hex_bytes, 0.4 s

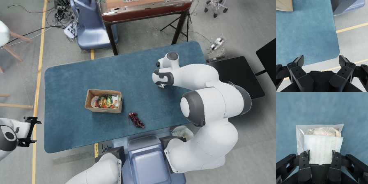R 199 986 433, 0 100 0, 94 0 35, 44. L -554 735 8, 0 100 -4, -3 -4 -100, 85. Camera 1022, 0 95 31, 100 0 0

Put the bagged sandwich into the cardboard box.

7FB8057FF7F4800801FFF800800800800800800005
